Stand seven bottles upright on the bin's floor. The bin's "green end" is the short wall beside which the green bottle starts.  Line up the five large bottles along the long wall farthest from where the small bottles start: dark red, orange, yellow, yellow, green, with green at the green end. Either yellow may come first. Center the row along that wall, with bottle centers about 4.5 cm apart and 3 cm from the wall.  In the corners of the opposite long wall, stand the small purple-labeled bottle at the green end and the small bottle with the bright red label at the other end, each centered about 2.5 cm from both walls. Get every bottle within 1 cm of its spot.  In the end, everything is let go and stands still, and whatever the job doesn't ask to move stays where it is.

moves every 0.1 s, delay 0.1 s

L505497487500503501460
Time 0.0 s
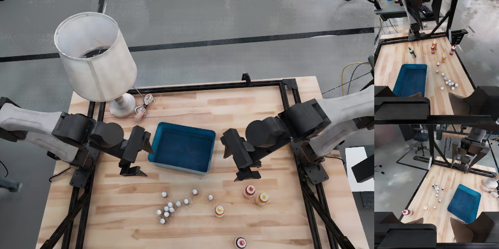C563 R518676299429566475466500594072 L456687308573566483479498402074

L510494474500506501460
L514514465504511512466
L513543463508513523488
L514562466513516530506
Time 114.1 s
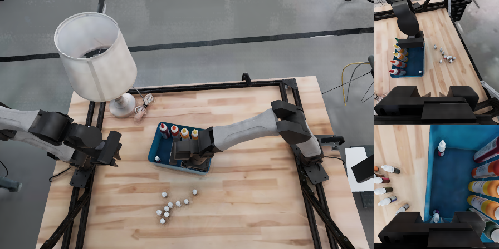C563 R496737320474597504514499599022 L426696312555582484474499403022

R489424505499499514500
R494409508500498517500
R511406511501496519500
R526410515502495520500
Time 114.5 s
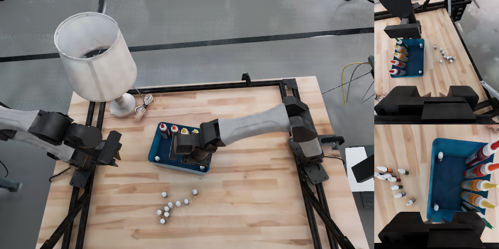C563 R497722320470595503513500599022 L426696312555582484474499403022

R544423518502494520500
R556439520503494517500
R562458519503494516500
R563469517503494516500
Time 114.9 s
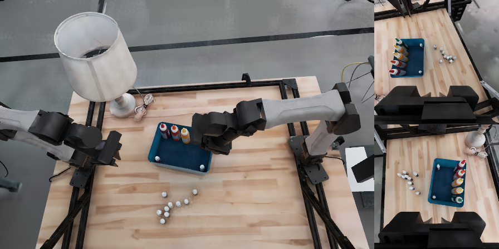C563 R511700323452588502508502600022 L426696312555582484474499403022

R555480514503495513500
R544485511503495510500
R523496508502496504500
R509505506502498498500
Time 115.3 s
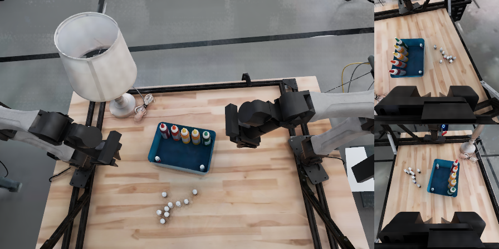C563 R528694326441581501503501600022 L426696312555582484474499403022

R503506506502499497500
R502504506
R503501506
R503500505
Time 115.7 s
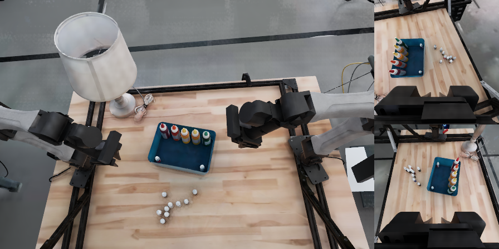C563 R529695326443582500501501600022 L426696312555582484474499403022

R503499505
R503499505
R503499505
R502499504
R502499502
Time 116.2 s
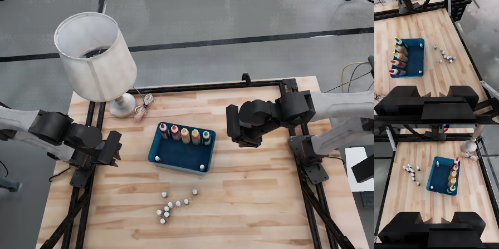C563 R529696327443582501501500600022 L426696312555582484474499403022

R502499501
R501499501
R501498501
R501498500
R501498500
R500498500
hold
